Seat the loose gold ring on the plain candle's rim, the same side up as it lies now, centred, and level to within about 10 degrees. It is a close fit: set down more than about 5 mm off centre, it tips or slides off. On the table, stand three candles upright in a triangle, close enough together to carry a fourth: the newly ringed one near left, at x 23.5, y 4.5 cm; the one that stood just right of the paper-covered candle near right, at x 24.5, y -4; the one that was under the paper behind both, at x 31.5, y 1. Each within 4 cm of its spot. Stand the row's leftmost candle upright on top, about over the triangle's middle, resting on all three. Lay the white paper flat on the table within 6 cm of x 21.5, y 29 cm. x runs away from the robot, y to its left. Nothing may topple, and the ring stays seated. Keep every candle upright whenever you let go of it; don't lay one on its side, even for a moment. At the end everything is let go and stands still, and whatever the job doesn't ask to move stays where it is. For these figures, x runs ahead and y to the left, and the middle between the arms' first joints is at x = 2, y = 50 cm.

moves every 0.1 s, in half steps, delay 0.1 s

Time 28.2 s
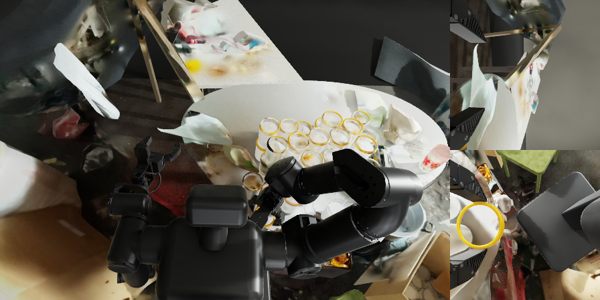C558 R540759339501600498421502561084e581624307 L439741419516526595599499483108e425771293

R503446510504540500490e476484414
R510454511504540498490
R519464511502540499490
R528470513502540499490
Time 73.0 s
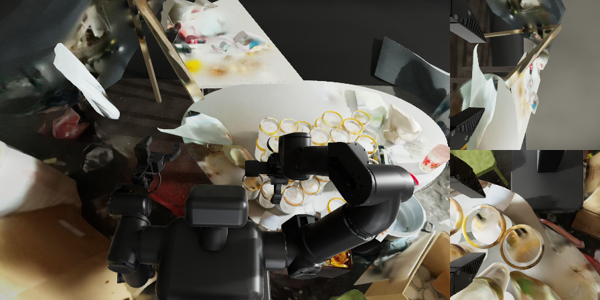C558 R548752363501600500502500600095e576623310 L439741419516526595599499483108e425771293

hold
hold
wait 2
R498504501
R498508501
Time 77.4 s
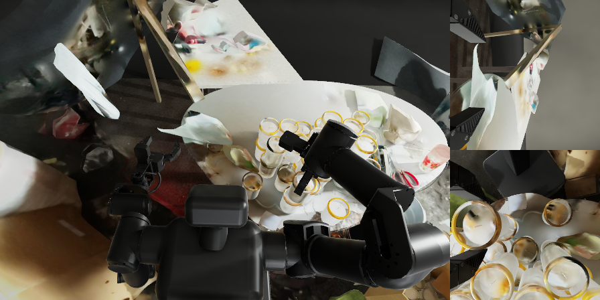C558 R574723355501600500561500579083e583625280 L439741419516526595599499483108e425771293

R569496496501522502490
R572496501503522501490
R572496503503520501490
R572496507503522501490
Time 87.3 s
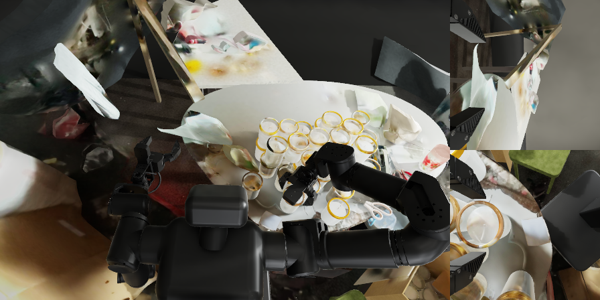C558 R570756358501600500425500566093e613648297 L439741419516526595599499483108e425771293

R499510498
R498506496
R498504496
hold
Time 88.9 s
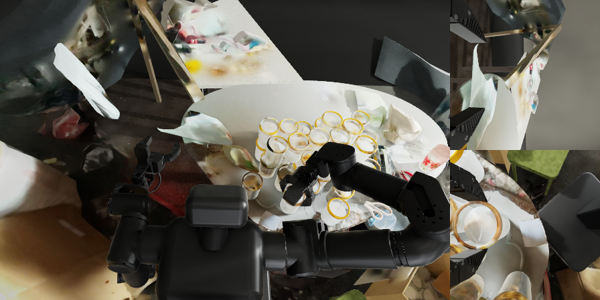C558 R569754357500600499426501567080e612647294 L439741419516526595599499483108e425771293

R517416494504524498490
R520402490504528498490
R521396492504528498490
R522398491504528498490
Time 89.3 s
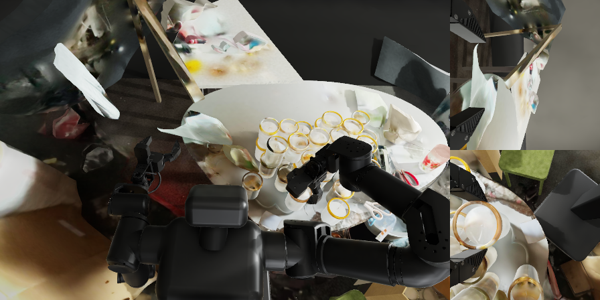C558 R572735353500600498440501580080e605640280 L439741419516526595599499483108e425771293

R524412486505528497490
R529426482506526499490
R540454472504530500490
R547474468504532500490e460502435
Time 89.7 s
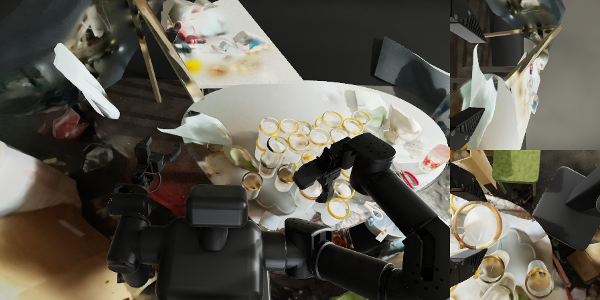C558 R578721349500600500457500590080e597638267 L439741419516526595599499483108e425771293

R558488472502532499490
R565492482502530499490
R572494492502526499490
R572494498502522499490
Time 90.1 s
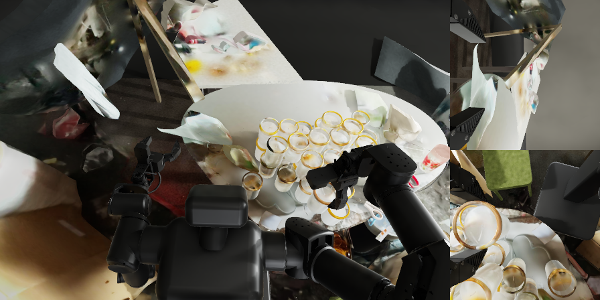C558 R590720344500600500475501597080e593639259 L439741419516526595599499483108e425771293

R572496503501518502490
R571496504501516502490
R570496506503518501490
R571496508502520499490
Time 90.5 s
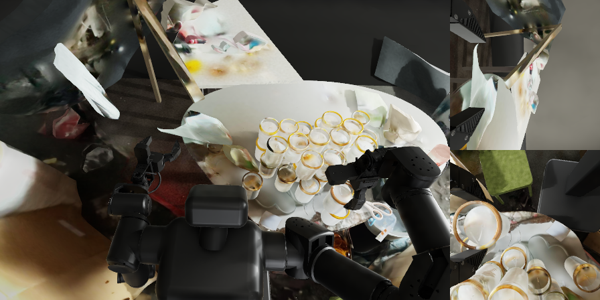C558 R602720344500600500486500599080e595641259 L439741419516526595599499483108e425771293

R572498507500522500490
R571498505500522500490
R571498505500522500490
R571498505500522500490
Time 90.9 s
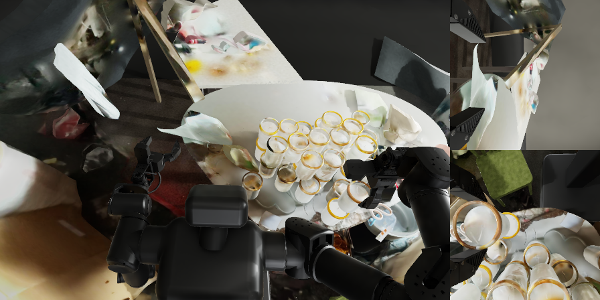C558 R617720346500600500501500600080e598641262 L439741419516526595599499483108e425771293

R570508506500526500490
R568518507502528499490
R551536504502528499490
R538552501500528500490
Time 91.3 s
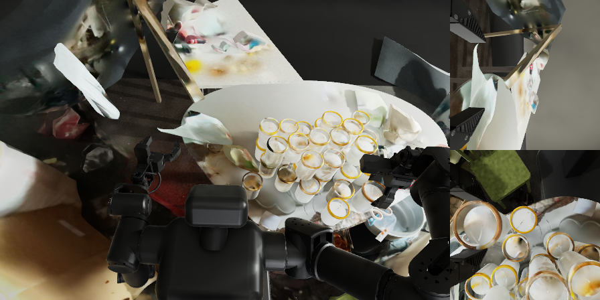C558 R630723347500600500519499598080e601642265 L439741419516526595599499483108e425771293

R517564498498524501490
R504568500498522501490
R497568499498520501490
R497568499500520500490
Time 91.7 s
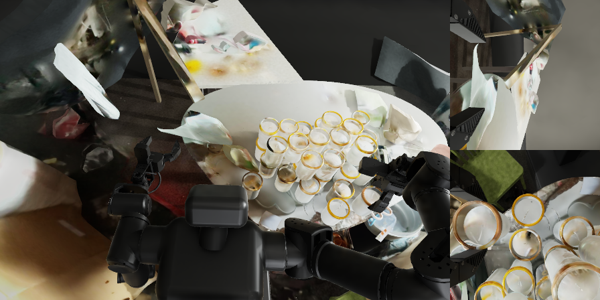C558 R634738347501600500538500593080e603642269 L439741419516526595599499483108e425771293

R496564497500520500490
R496556497498516501490
R497536499499510503490
R498528501
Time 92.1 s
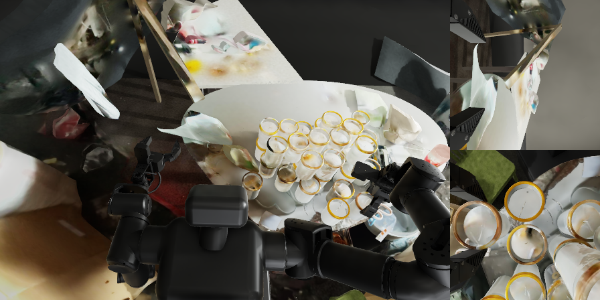C558 R633748347500600500547500588080e605643273 L439741419516526595599499483108e425771293

R501526502e504500513
R500524500e504498513
R499520498
R500516500
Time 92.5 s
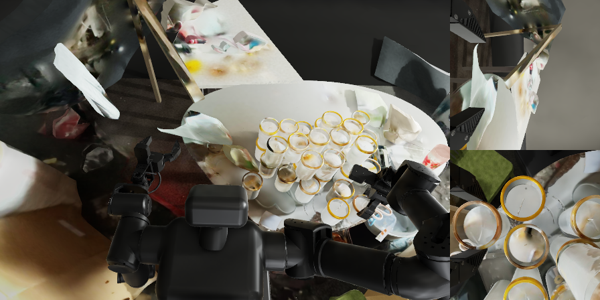C558 R633754347500600500548500587080e607644275 L439741419516526595599499483108e425771293

R503514501
R503510501
R503504501
R504504503
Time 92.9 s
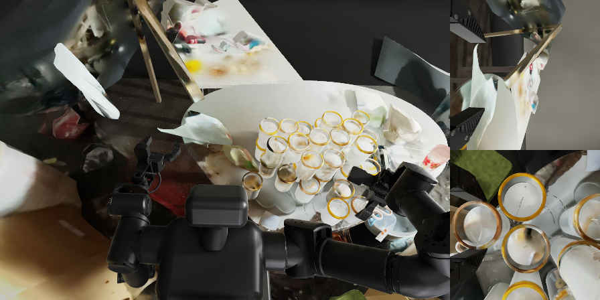C558 R633756347499600500548500587080e608645276 L439741419516526595599499483108e425771293

R502506504
R501508502
R503506501
hold
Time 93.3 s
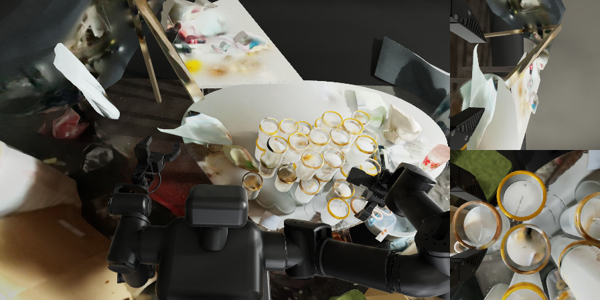C558 R633758347500600500548500587080e608645276 L439741419516526595599499483108e425771293

hold
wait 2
R501500502499500498516
R501500502499500498516
R498500501500500500513
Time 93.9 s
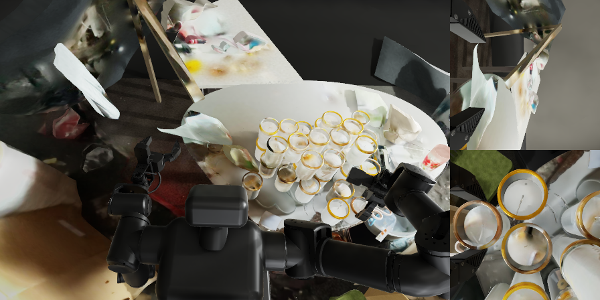C558 R634758347500600500549500587089e608645276 L439741419516526595599499483108e425771293

R497500499501500502506
R497480499
R498460501
R491456504502498499500
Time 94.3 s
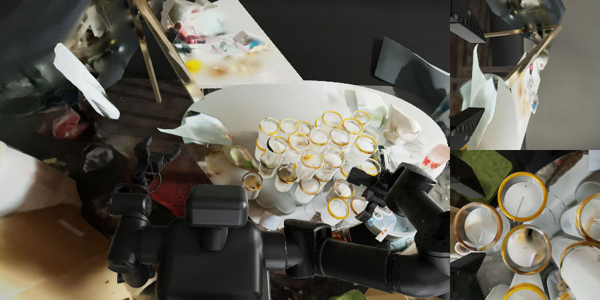C558 R633755346499600499549501587095e607644276 L439741419516526595599499483108e425771293

R478466504502494499500
R451480504500492500500
R436488504500492500500
R426494503500490500500
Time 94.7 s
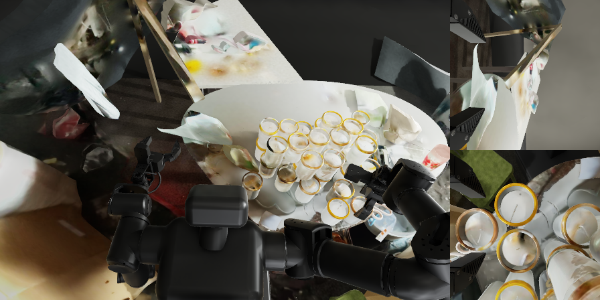C558 R627751347500600500546500589095e604642274 L439741419516526595599499483108e425771293

R428496502502492499500
R428496502502492499500
R428496502500490500500
R428496502500490500500
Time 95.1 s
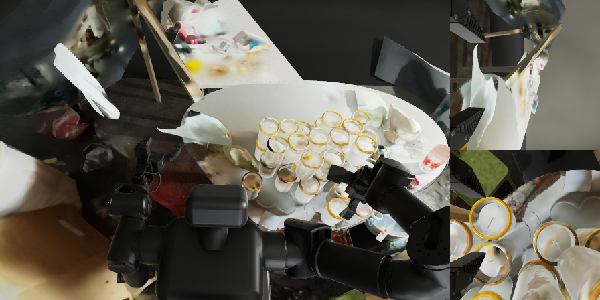C558 R613751347500600500541500591095e601639273 L439741419516526595599499483108e425771293

R428498502500492500500
R429498501500490500500
R428498499500490500500
R428498499500490500500e483480519
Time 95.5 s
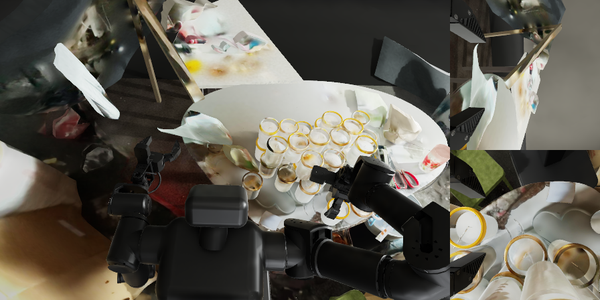C558 R599750348500600501535499594095e599637274 L439741419516526595599499483108e425771293

R428498499497490499500e484478526
R431500500497490499500
R429500501499488498500
R428500503500488500500
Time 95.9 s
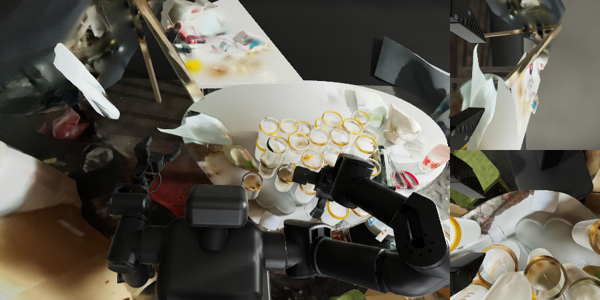C558 R585750348500600500530500595095e597634279 L439741419516526595599499483108e425771293

R428502508500488500500
R431502513497488499500e476474556
R432502515497488499500e467472565
R435502522499490498500
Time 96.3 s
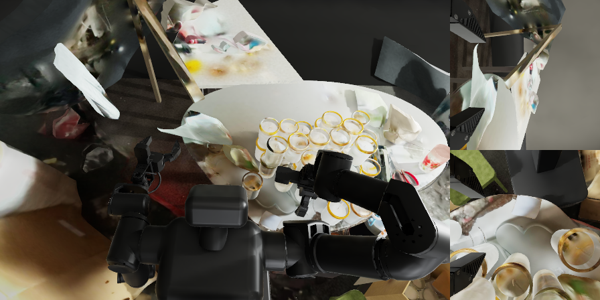C558 R571750351500600501523500597095e594630288 L439741419516526595599499483108e425771293

R436502524499490498500
R438504528499490498500
R437504530497490499500
R437504530497490499500
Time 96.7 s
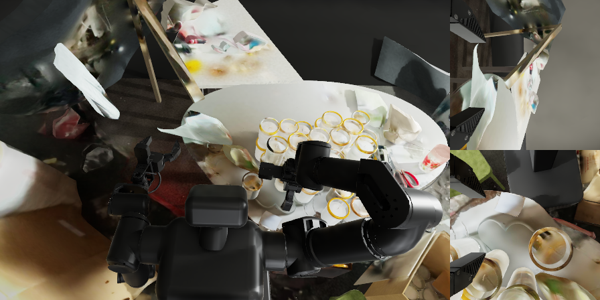C558 R558751356500600501517499598095e586626300 L439741419516526595599499483108e425771293

R441504533500490500500
R441504533500490500500
R441504533499490498500
R442504532499492498500
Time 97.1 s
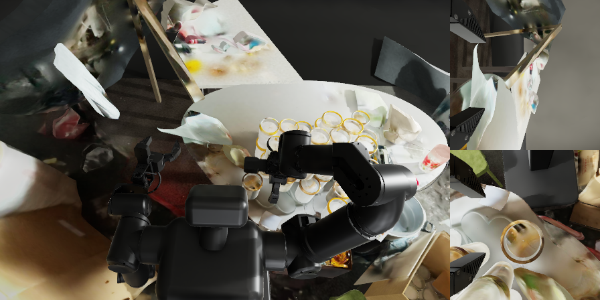C558 R544751365500600501510499599095e577624313 L439741419516526595599499483108e425771293

R449504527498492501500e474508548
R466504517e497512535
R470504512498496501500
R471502514
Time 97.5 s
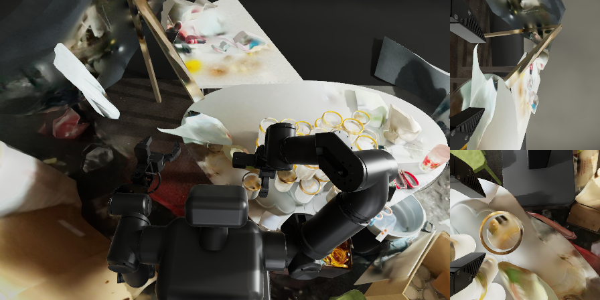C558 R537752369500600500507500600095e573625320 L439741419516526595599499483108e425771293

R475502512500496500500
R479502508e505512524
R483502506499496498500e511514523
R480502505
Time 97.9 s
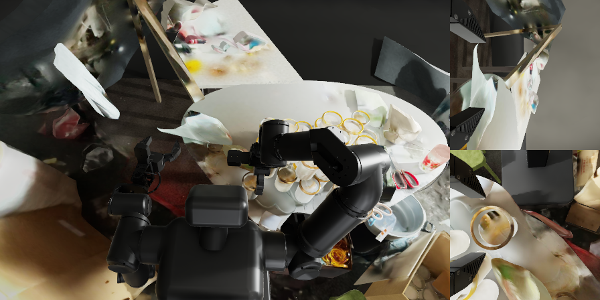C558 R533752372501600500505499600095e571626324 L439741419516526595599499483108e425771293

R484500503
R488500503
R490500503e509510514
R489502501498498501500e514512515
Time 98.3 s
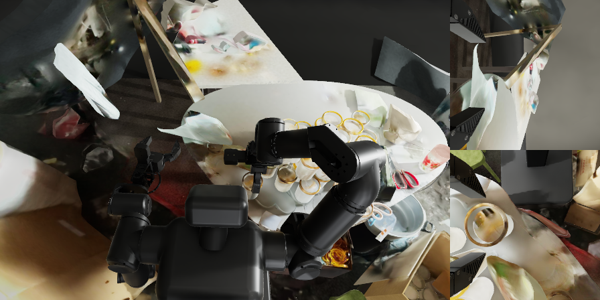C558 R531752373501600501504499600095e571627326 L439741419516526595599499483108e425771293

R487502502
R493500499
R495500498
hold
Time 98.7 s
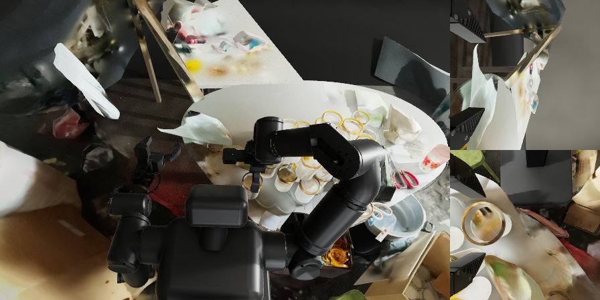C558 R530752374500600500503500600095e572628328 L439741419516526595599499483108e425771293

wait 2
R498504496
R499508498
R501512497
R503510496
R502510495e512510512
